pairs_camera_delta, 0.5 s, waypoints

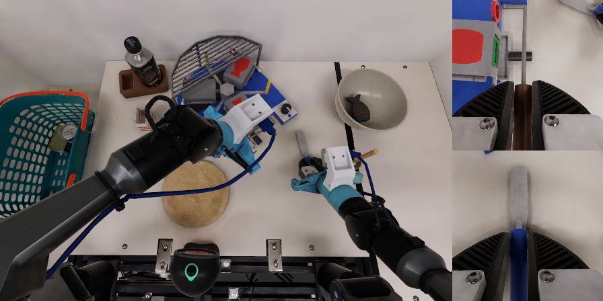R 232 35 583, -7 -41 91, 99 -12 3, 15. L 46 -23 511, 40 -2 91, 57 78 -24, 15. Camera 588, 0 -30 -95

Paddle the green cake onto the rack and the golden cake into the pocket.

R: position x=-42 y=+2 z=-87 rotation rx=+4.2 ry=+0.2 rz=-14.5 grip=-15 | L: position x=+0 y=+0 z=+0 grip=-15
